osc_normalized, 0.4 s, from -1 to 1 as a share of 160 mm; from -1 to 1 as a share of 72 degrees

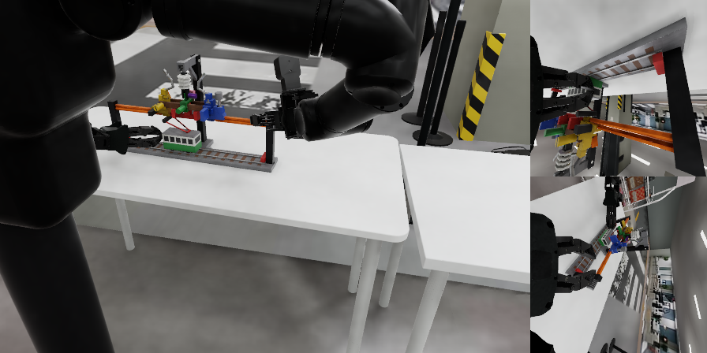R 498 -278 194, 77 55 -34, 58 -81 0, 28. L 581 88 67, 82 -52 -26, 22 -14 96, 0. Camera -420 -484 559, 84 19 -50, 22 -98 1

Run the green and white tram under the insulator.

[0.000, 0.000, 0.000, 0.000, 0.000, 0.000, 0.30, -0.024, -0.255, 0.003, -0.005, 0.001, -0.005, 1.00]
